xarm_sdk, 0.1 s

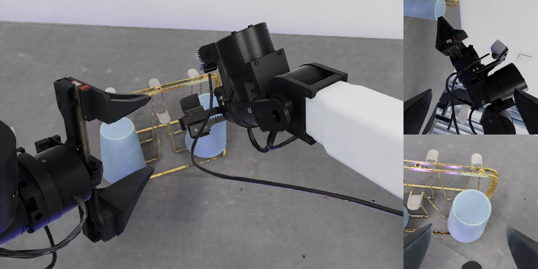R 394 -30 186, 63 33 -70, 49 -87 3, 76. L 218 43 307, 79 -55 -28, 34 1 94, 87. Camera -39 -49 622, 65 7 -76, 11 -99 0
right.set_servo_cartesian([394.0, -30.5, 185.7, 177.8, -45.3, 30.8])
right.set_gripper_position(733)
left.set_servo_cartesian([217.6, 43.2, 307.1, 106.7, 11.1, 58.5])
left.set_gripper_position(842)

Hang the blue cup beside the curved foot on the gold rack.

right.set_servo_cartesian([392.6, -31.9, 188.2, 178.1, -45.5, 30.0])
right.set_gripper_position(747)
left.set_servo_cartesian([217.5, 43.1, 307.2, 106.7, 11.2, 58.5])
left.set_gripper_position(850)
